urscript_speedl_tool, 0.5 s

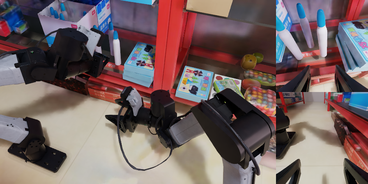R -80 608 478, -91 16 38, 38 -3 92, 68. L -120 478 592, 42 44 79, 87 4 -49, 39. Camera 736, 0 74 68, 100 0 0

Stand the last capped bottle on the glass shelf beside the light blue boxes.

speedl(in_tool([0.000, 0.000, 0.000, 0.00, 0.00, 0.00]), a=5) # right
rq_move(77) # right
speedl(in_tool([0.002, 0.000, -0.001, 0.00, 0.01, 0.00]), a=5) # left
rq_move(153) # left
